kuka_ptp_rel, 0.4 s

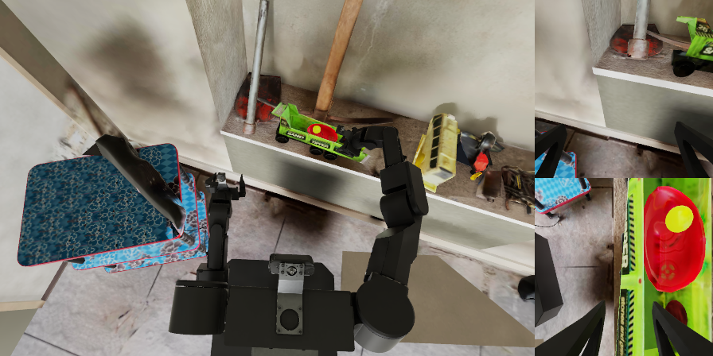R joints -65 26 49 -31 -26 71 31, 609 -238 140, 22 48 -85, 95 -32 6, 45. L joints -1 -4 1 112 6 0 -43, 449 210 160, 93 -5 -36, -4 -100 4, 99. Camera 46 52 1170, 37 1 -93, 3 -100 1

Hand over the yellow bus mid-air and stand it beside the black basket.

R: PTP_REL {A1 9.49, A2 9.91, A3 -9.22, A4 -15.11, A5 -22.74, A6 -8.84, A7 18.30}
R: GRIP(55.3)
